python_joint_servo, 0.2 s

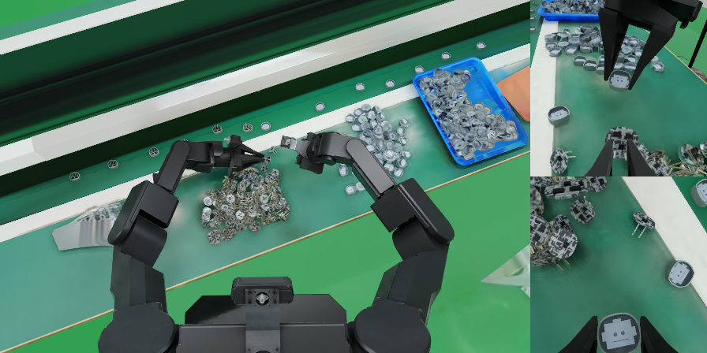R joints -48 27 52 -71 -40 43 58, 515 -108 75, 23 38 -89, 96 -25 14, 28. L joints 46 -15 -43 43 19 -68 10, 510 6 90, 6 -97 -23, -99 -8 7, 10. Camera 27 -2 1226, 35 0 -94, -2 -100 0
right.servo_j([-0.831, 0.467, 0.913, -1.247, -0.700, 0.754, 1.011])
right.gripper.move(0.028)
left.servo_j([0.805, -0.261, -0.756, 0.755, 0.340, -1.190, 0.169])
left.gripper.move(0.010)

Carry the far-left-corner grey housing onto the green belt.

right.servo_j([-0.824, 0.450, 0.910, -1.295, -0.699, 0.745, 1.031])
right.gripper.move(0.023)
left.servo_j([0.805, -0.250, -0.762, 0.757, 0.330, -1.174, 0.176])
left.gripper.move(0.009)
